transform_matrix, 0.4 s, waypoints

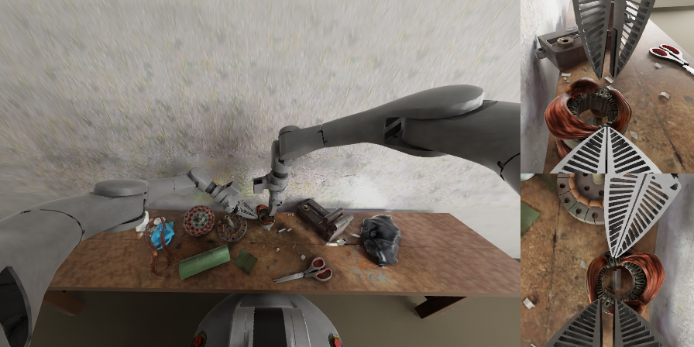R 525 -21 108, 11 8 -99, 99 10 12, 13. L 537 58 65, -12 -78 -61, -99 15 0, 0. Base. Camera 41 26 638, 84 1 -54, 1 -100 0
right matrix: -0.104 0.988 0.111 0.525 0.992 0.095 0.082 -0.021 0.070 0.119 -0.990 0.108; gripper: 0.013
left matrix: -0.096 -0.988 -0.122 0.537 -0.603 0.155 -0.782 0.058 0.792 -0.001 -0.611 0.065; gripper: 0.000
base: 0.000 0.000 0.000

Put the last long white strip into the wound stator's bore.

right matrix: -0.096 0.988 0.119 0.518 0.993 0.087 0.086 -0.048 0.074 0.126 -0.989 0.125; gripper: 0.015
left matrix: -0.090 -0.989 -0.121 0.536 -0.607 0.150 -0.780 0.058 0.790 0.003 -0.613 0.065
